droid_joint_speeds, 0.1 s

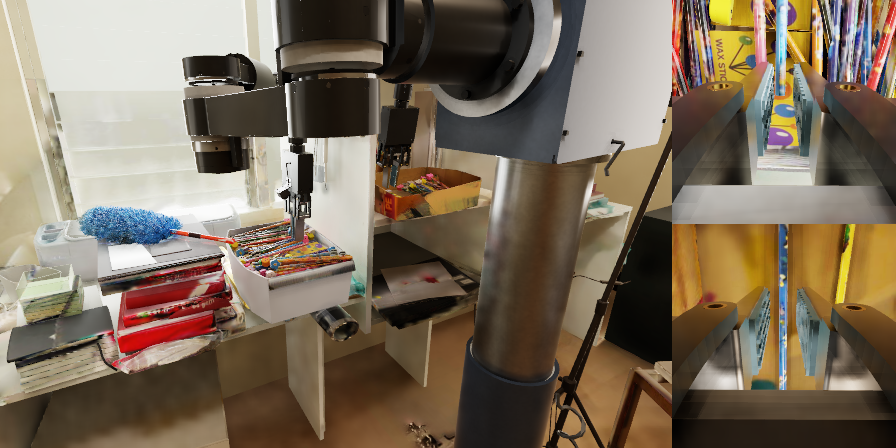R joints 5 77 -66 87 89 60, 487 -130 277, 16 -1 -99, -12 -99 -1, 17. L joints 4 84 -47 94 -88 53, 504 163 179, 0 4 -100, 100 -7 0, 12. Camera -302 599 517, 78 -54 -33, -57 -82 0

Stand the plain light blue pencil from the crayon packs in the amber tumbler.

[0.00, 0.00, 0.00, 0.00, 0.00, 0.00, 0.78, 0.03, 0.06, 0.01, 0.05, -0.02, -0.04, 0.83]
